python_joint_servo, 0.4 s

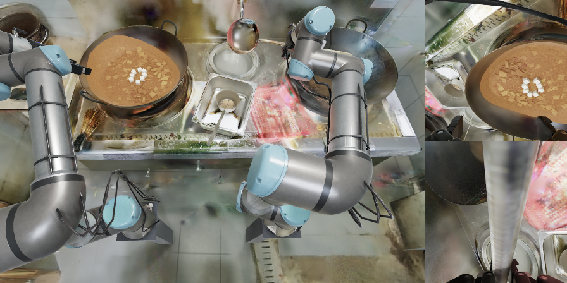R joints 72 -96 101 -129 -80 -78, 605 -320 417, 59 -1 -81, -72 44 -54, 15. L joints 108 -102 94 -99 -126 46, 443 432 474, 42 -48 -77, 59 79 -17, 88. Camera -169 -5 1086, 46 -1 -89, -2 -100 1
right.servo_j([1.255, -1.681, 1.755, -2.259, -1.398, -1.369])
right.gripper.move(0.015)
left.servo_j([1.892, -1.780, 1.644, -1.735, -2.205, 0.809])
left.gripper.move(0.088)

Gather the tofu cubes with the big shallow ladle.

right.servo_j([0.936, -1.667, 1.733, -2.022, -1.314, -1.100])
right.gripper.move(0.000)
left.servo_j([1.389, -1.912, 1.848, -1.941, -1.944, 0.128])
left.gripper.move(0.047)
